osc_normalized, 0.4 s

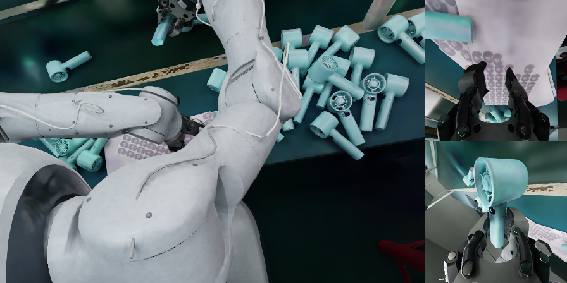R 516 -171 163, 10 71 -70, -41 -61 -68, 27. L 224 -158 48, 4 -1 -100, -88 47 -4, 29. Camera 12 -343 800, 24 14 -96, -15 -97 -18

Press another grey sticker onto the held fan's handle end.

[0.000, 0.000, 0.000, 0.000, 0.000, 0.000, 0.83, -0.001, 0.002, -0.026, 0.004, 0.015, -0.003, 0.50]
